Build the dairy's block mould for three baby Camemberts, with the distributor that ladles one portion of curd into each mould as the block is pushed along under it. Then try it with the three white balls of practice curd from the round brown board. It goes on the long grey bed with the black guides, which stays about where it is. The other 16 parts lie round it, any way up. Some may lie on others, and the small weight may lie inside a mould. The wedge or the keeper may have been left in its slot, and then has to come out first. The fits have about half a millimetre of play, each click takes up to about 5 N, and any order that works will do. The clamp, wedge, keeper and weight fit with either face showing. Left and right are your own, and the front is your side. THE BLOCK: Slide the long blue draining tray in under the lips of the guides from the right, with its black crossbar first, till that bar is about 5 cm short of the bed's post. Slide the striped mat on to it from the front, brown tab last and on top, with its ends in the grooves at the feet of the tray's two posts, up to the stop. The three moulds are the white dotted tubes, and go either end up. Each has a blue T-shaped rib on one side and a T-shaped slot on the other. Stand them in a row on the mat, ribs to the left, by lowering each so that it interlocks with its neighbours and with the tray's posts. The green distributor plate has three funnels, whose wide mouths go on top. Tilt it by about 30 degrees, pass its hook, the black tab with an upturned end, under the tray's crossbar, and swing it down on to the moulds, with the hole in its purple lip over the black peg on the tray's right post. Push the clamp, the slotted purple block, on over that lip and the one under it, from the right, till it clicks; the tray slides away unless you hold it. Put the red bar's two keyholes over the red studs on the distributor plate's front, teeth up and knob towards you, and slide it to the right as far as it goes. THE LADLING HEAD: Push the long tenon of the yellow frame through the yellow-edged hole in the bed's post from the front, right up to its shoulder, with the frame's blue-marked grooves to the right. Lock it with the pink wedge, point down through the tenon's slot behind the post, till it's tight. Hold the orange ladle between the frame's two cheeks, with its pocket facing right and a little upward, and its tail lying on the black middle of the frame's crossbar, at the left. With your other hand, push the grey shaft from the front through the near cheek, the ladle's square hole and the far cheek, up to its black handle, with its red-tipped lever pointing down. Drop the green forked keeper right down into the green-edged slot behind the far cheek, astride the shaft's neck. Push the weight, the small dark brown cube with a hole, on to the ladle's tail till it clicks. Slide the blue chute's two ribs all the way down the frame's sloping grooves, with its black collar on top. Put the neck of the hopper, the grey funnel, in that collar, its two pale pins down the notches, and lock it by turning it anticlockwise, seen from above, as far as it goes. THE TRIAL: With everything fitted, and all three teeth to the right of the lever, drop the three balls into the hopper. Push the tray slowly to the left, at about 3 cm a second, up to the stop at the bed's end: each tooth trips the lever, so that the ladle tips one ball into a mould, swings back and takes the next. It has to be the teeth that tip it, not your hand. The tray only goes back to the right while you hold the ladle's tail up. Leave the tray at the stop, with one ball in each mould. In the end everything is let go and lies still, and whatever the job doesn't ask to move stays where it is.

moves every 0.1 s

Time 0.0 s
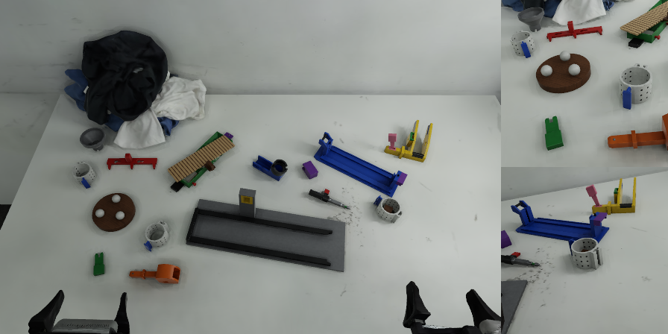C555 R584657296508526596599511489101 L431659295496533594599513500100

R500494501499501504460
R500488502498502507460
R498475505496503513467
R497465508496504518487
R496455516494506524500
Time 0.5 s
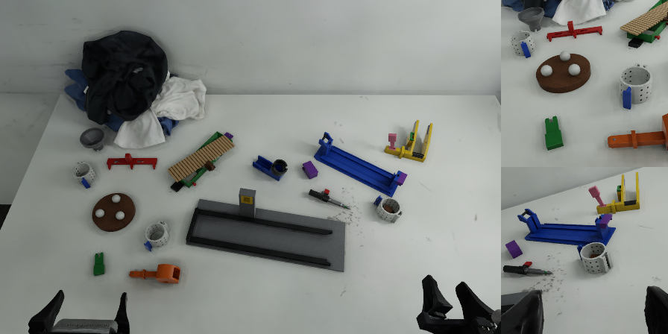C555 R583650298506531595596524486055 L431659295496533594599513500100

R495450522492507529500
R494451530491508532500
R493455535490508533500
R492463541489509532500
R491467545488509532500
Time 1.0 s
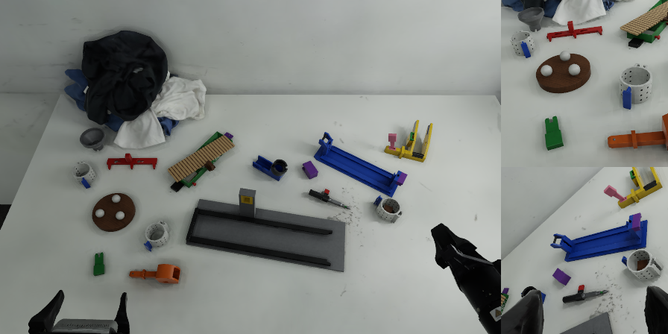C555 R580631311500545589574560470055 L431659295496533594599513500100

R490474549487509532500
R488479552487508531500
R486485556486508531500
R487489558486509531500
R488496560485510531500
